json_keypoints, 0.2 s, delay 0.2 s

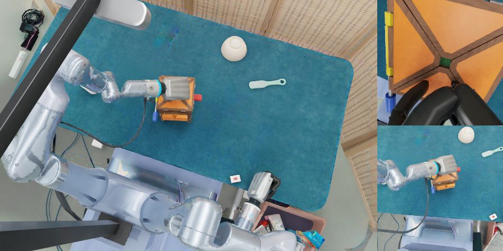R 231 -451 103, 29 -52 -80, 93 36 10, 17, tips -19 92 113, -40 106 142, -39 76 93, -50 75 74, -64 75 60. L 399 0 171, -14 5 -99, 47 -87 -11, 28, tips 11 94 121, 34 114 148, 30 72 85, 43 78 70, 57 75 56. Camera 7 -193 1224, 28 10 -95, 34 -94 0
{"right": {"points": [196.8, -388.9, 199.9, 214.4, -457.9, 101.6, 248.4, -444.9, 105.4], "thumb": [-19.5, 91.7, 113.2], "index": [-40.3, 106.0, 142.4], "middle": [-39.1, 75.8, 92.6], "ring": [-50.4, 75.3, 73.7], "little": [-64.1, 74.9, 59.6]}, "left": {"points": [415.7, -6.5, 289.5, 410.4, -21.3, 168.1, 387.5, 20.8, 173.6], "thumb": [11.2, 93.9, 121.1], "index": [33.9, 114.5, 148.3], "middle": [29.7, 71.6, 85.2], "ring": [42.6, 78.5, 69.8], "little": [56.5, 74.9, 56.3]}}

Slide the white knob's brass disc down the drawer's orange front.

{"right": {"points": [184.4, -325.1, 203.5, 235.1, -400.2, 124.1, 251.5, -388.9, 126.5], "index": [-40.2, 105.9, 142.4]}, "left": {"points": [415.6, -6.5, 289.5, 411.4, -23.0, 167.9, 386.5, 22.6, 173.8], "index": [33.9, 113.6, 148.1], "ring": [42.5, 78.5, 69.7]}}
